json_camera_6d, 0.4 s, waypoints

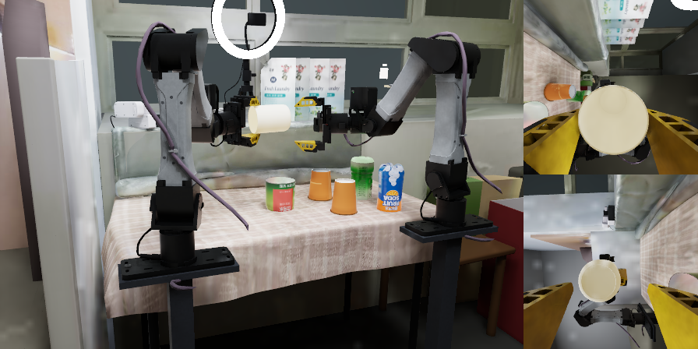R 103 -140 1197, -100 0 10, 2 98 20, 94. L -18 -146 1150, 71 -17 68, 0 -97 -23, 73. Camera 353, 0 -98 -22
{"right": {"position": [0.103, -0.140, 1.197], "rotation": [0.095, -0.199, 0.975, 0.016, 0.980, 0.199], "gripper": 0.094}, "left": {"position": [-0.018, -0.146, 1.150], "rotation": [-0.705, -0.163, 0.690, -0.004, -0.972, -0.233], "gripper": 0.073}}

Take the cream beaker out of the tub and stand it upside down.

{"right": {"position": [0.103, -0.139, 1.197], "rotation": [0.094, -0.204, 0.975, 0.023, 0.979, 0.202], "gripper": 0.094}, "left": {"position": [-0.021, -0.130, 1.153], "rotation": [-0.699, -0.138, 0.702, -0.001, -0.981, -0.194], "gripper": 0.068}}
